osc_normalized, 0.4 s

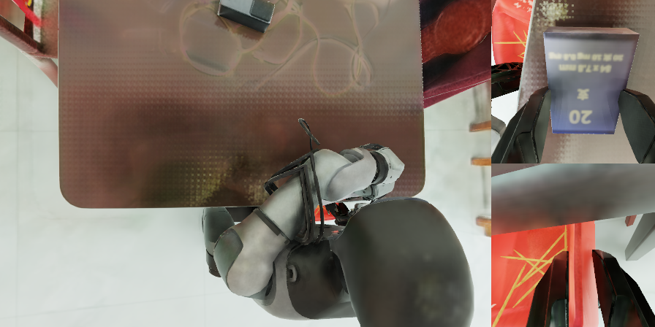R 67 -206 -75, 70 20 -69, 1 -96 -27, 16. L 133 -136 43, 1 0 -100, 93 36 1, 50. Camera 133 227 728, 5 -20 -98, 2 -98 20

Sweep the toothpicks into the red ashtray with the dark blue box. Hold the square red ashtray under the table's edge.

[0.000, 0.000, 0.000, 0.000, 0.000, 0.000, 0.98, 0.116, 0.286, 0.029, 0.005, 0.005, 0.646, 0.04]
